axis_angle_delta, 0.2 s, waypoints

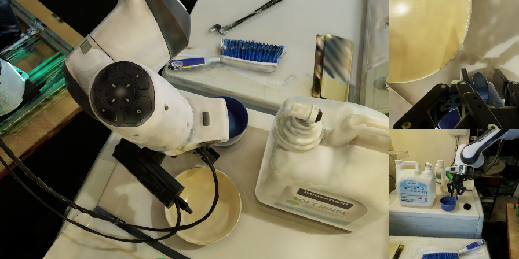R 554 204 120, 0 34 -94, -100 3 1, 36. Camera 729 2 715, -30 33 -89, 75 67 0

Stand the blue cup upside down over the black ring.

position: 0.2 0.2 -0.1; rotation: 0.19 -0.80 -0.57 0.8; gripper: 0.0
